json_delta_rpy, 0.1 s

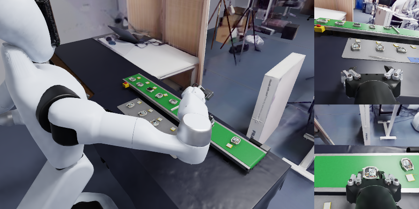R 670 -236 106, 58 0 -82, -1 -100 -1, 48. L 369 237 34, 84 -15 -52, -6 -98 17, 90. Camera -115 -723 854, 53 62 -58, 76 -65 1

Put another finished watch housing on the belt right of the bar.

{"right": {"position": {"x": 12.4, "y": -15.0, "z": -6.2}, "rotation": {"roll": -0.3, "pitch": -0.2, "yaw": 0.4}, "grip": 0.36}}
